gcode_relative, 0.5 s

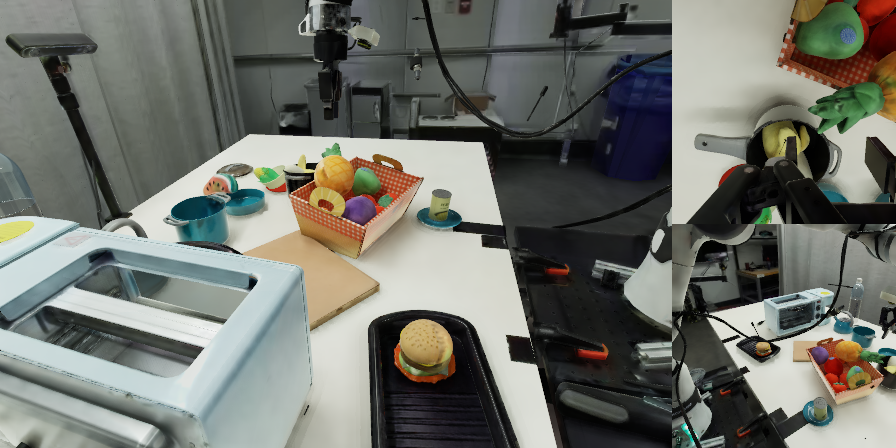R 629 -261 223, -2 16 -99, -7 98 16, 53. Camera 386 580 431, 24 -84 -49, -97 -26 -4

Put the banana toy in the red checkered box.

G91 G1 X28.1 Y-4.1 Z-29.7 A-1.5 B2.7 C-4.0 S53.2
